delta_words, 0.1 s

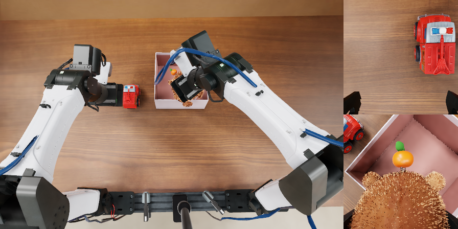R 45 604 295, -30 90 33, 76 2 65, 75. L -207 640 262, 0 96 26, 100 1 -1, 79. Camera 780, 0 95 30, 100 0 0

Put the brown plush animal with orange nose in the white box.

R left 11 up 10 away 30 tipaway 1 cw 6 close 42 L right 0 tipaway 0 open 1
